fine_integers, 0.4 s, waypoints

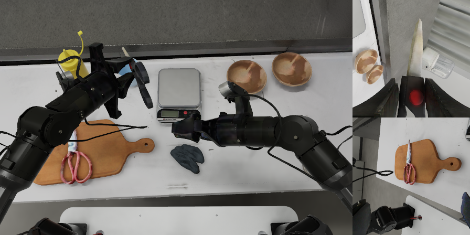R 212 -30 277, 21 79 -58, 15 -61 -78, 98. L 336 104 343, 77 -49 -42, 52 9 85, 27. Camera -3 -4 863, 39 1 -92, -1 -100 -1
21210,-3020,27682,-22098,-468,-3196,9834,33565,10422,34264,15676,12809,4088,2743

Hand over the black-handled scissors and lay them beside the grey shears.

21959,319,36412,-18283,2483,1326,9890,33569,10418,34267,15689,12806,4111,0
